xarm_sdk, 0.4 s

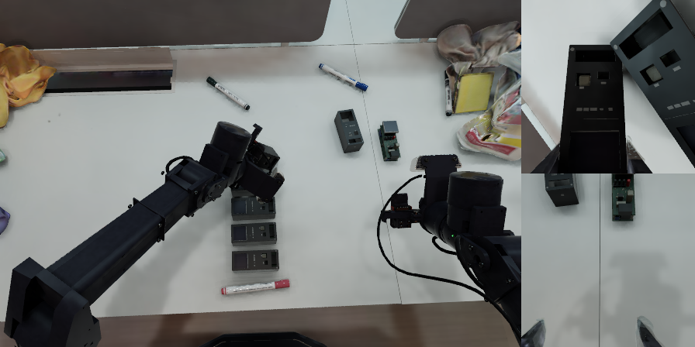R 345 -300 142, 58 0 -82, 1 -100 1, 57. L 478 12 83, 57 -30 -76, -55 55 -63, 39. Camera 158 -3 756, 38 -2 -93, -3 -100 1
right.set_servo_cartesian([345.3, -300.3, 141.9, 179.6, -35.1, 1.0])
right.set_gripper_position(552)
left.set_servo_cartesian([477.6, 11.9, 82.5, -140.6, 8.6, -127.9])
left.set_gripper_position(380)

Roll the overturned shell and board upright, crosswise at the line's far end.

right.set_servo_cartesian([345.3, -300.3, 141.9, 179.5, -35.1, 1.1])
right.set_gripper_position(561)
left.set_servo_cartesian([488.4, 16.4, 81.4, -150.6, -13.1, -113.8])
left.set_gripper_position(0)
